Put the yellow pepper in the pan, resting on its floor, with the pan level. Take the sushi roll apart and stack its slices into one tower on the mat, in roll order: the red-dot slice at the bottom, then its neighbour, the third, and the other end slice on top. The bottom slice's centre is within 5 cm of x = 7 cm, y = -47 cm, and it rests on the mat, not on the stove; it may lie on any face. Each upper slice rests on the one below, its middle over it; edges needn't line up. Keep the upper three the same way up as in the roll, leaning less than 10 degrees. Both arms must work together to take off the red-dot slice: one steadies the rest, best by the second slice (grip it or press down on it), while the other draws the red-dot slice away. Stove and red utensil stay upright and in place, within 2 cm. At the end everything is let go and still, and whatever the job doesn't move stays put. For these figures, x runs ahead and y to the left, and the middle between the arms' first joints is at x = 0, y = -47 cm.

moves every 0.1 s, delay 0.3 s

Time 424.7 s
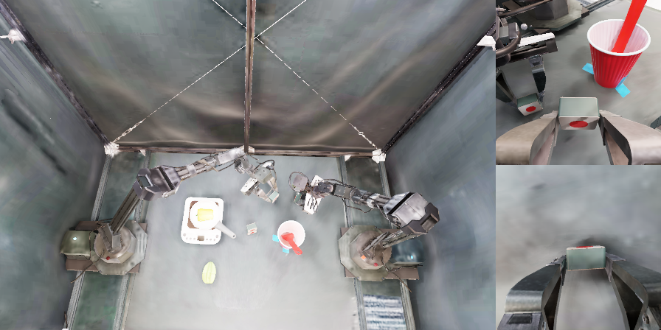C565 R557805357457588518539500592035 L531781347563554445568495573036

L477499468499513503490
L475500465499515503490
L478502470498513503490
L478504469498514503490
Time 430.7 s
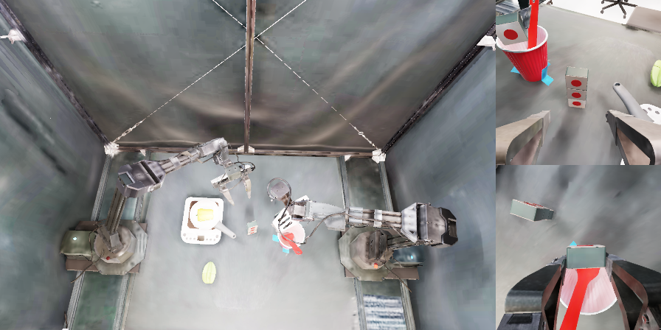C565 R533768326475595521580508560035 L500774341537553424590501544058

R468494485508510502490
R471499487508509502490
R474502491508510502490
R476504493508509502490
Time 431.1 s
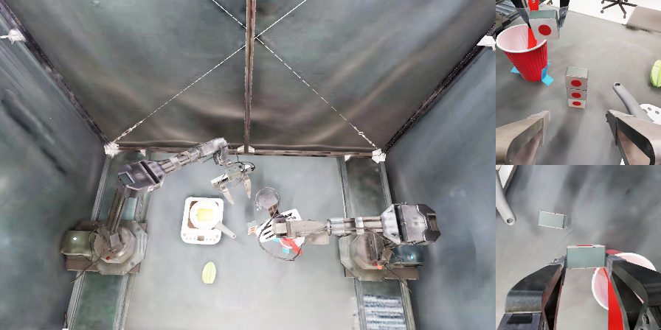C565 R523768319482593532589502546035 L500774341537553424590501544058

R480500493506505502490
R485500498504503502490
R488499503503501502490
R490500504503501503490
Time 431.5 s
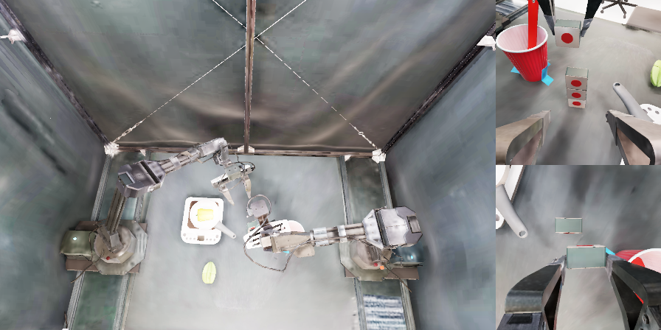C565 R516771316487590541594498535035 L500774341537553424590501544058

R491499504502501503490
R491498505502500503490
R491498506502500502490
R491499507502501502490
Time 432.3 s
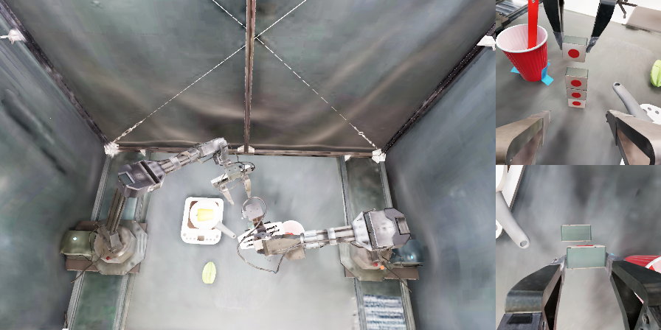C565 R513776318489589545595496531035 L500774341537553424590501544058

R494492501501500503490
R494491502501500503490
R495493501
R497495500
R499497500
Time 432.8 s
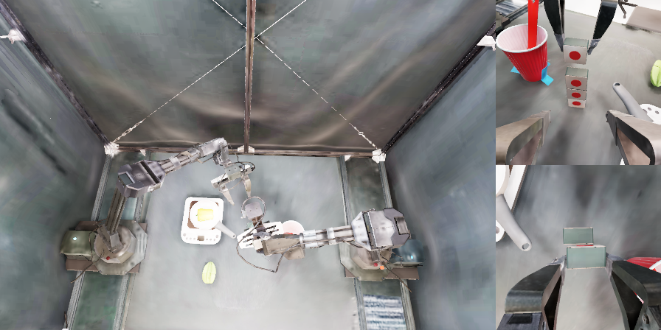C565 R512776318489589545595497531035 L500774341537553424590502544058

R499497500
R499497500
hold
hold
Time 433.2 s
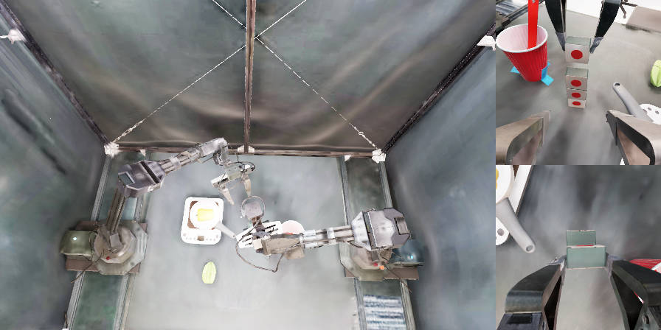C565 R511775318488588545595497531035 L500774341537553424590502544058

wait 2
R498500504
R496501509
R495502511
R495504511
R497505507
R499509505
R499513503
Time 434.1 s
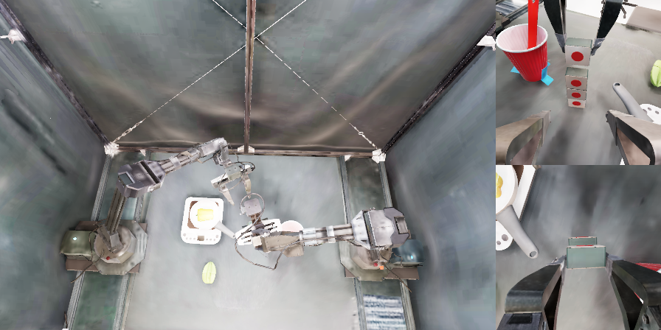C565 R510774321486588545595499530035 L500774341537553424590502544058

R500514504
R501514503
R502514503
R503513502501500497490
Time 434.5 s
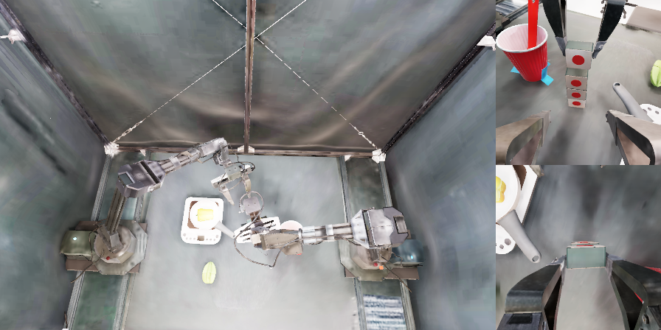C565 R509774322485588545595501531035 L500774341537553424590502544058

R504513502501500496490
R505512501500500496490
R505512501500500496490
R504511501500500497490
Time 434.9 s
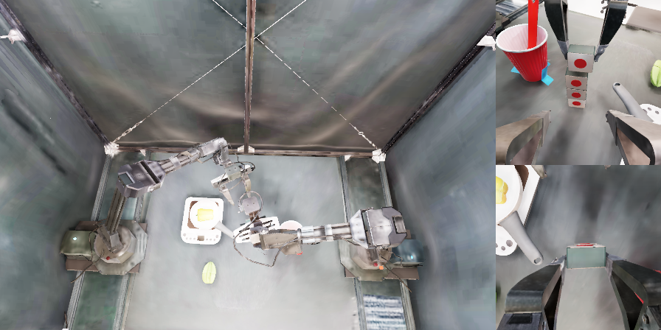C565 R508775322484588546595501531035 L500774341537553424590502544058

R504511501
R504509500
R503506500
R501503500
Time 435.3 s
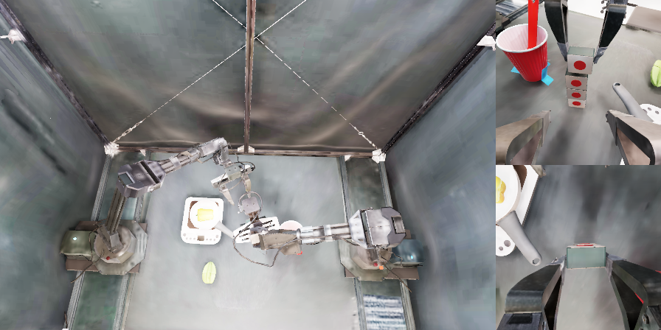C565 R509776322485588546595500531035 L500774341537553424590502544058

hold
hold
hold
R500500501500500500524
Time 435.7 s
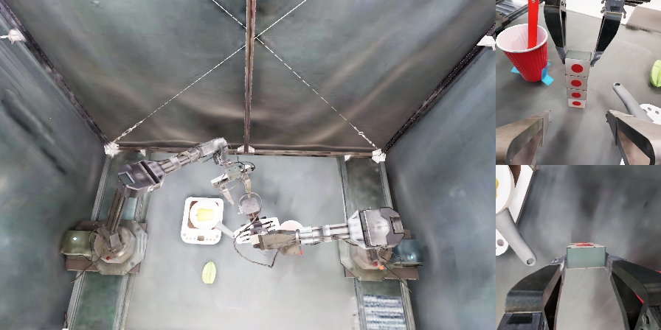C565 R509778322487588546595498531035 L500774341537553424590502544058

R500500501500500500524
R500501500500500500517
hold
hold
hold
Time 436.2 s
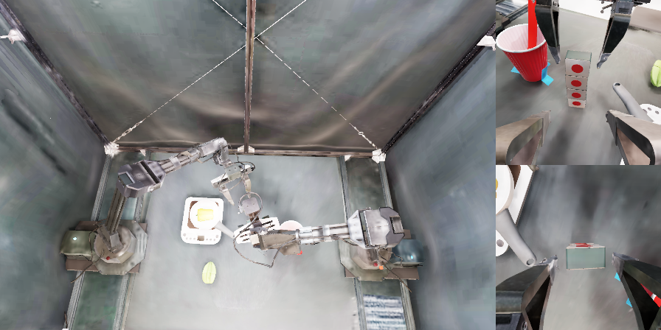C565 R509778323487588546595498531056 L500774341537553424590502544058

hold
R502493495
R504487489
R505478482
R505470476
R504461471499499503500
R505457468499499503500
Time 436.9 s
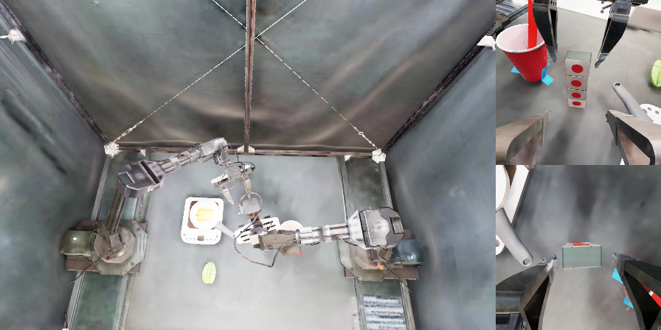C565 R511778322489588546595496530057 L500774341537553424590502544058

R505459471499500504500
R504463474499500504500
R501474483499500503500
R499483490499500503500
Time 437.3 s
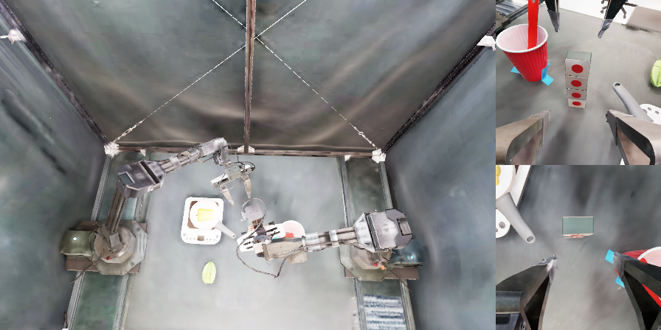C565 R513768314490588547595494531057 L500774341537553424590501544058

R498488494499500503500
R497490495499500503500
R497490495499499504500
R497490495499499504500
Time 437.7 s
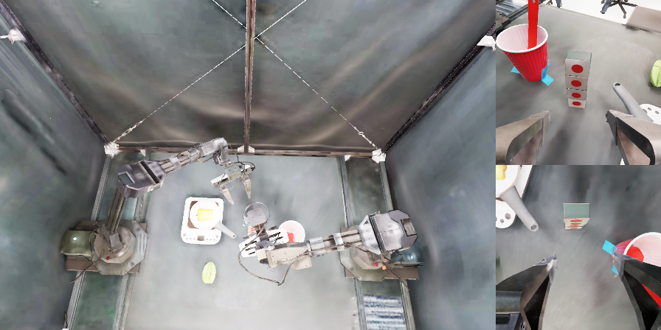C565 R515763310490588547595494531057 L500774341537553424590501544058

R498492496
R498495497
R499497499
hold
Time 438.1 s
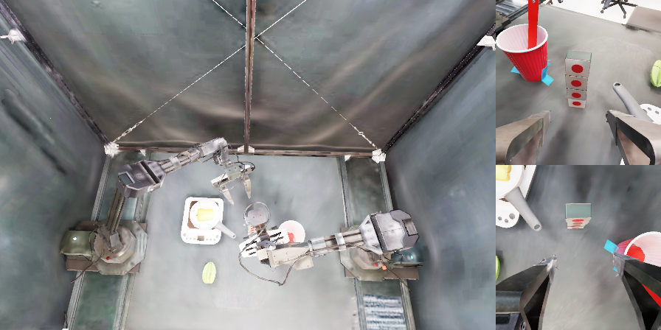C565 R514762309488588546595497531057 L500774341537553424590501544058

hold
hold
hold
hold
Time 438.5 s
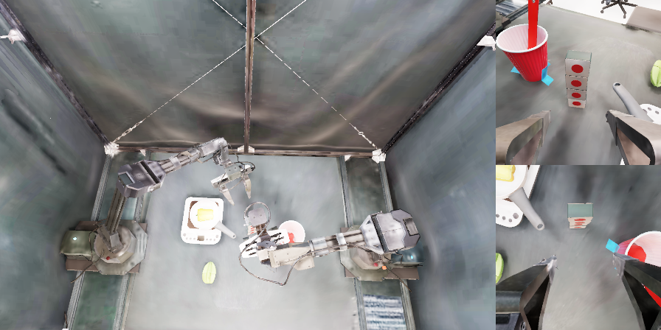C565 R514761309487588546595498531057 L500774341537553424590501544058

hold
hold
hold
hold
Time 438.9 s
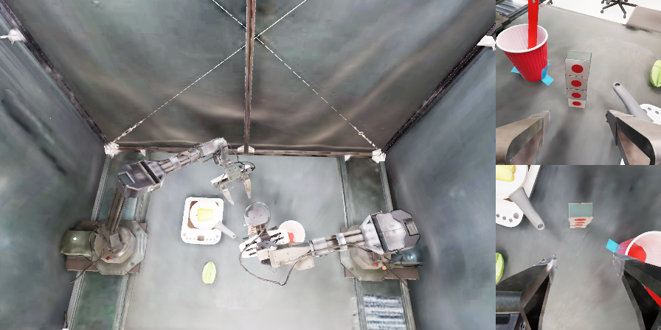C565 R514760309487588546595498531057 L500774341537553424590501544058

hold
hold
hold
hold
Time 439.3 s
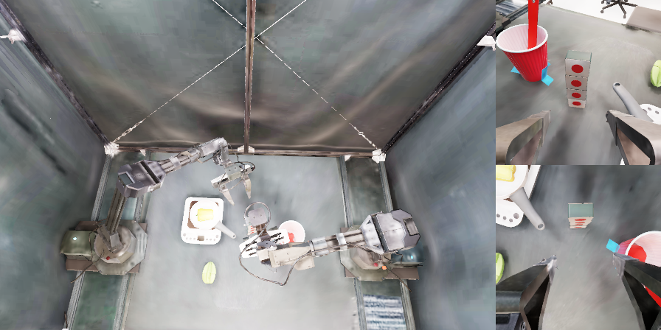C565 R514760309487588546595498531057 L500774341537553424590501544058

hold
hold
hold
hold
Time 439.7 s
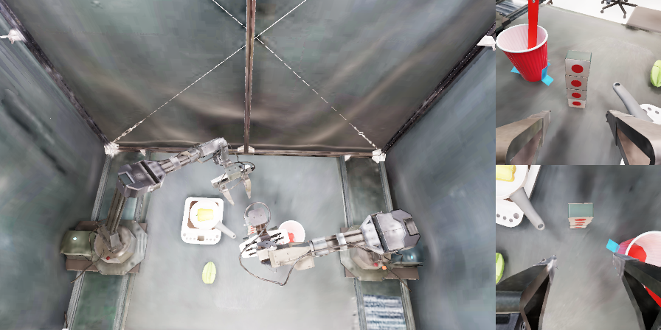C565 R514760309487588546595498531057 L500774341537553424590501544058

done
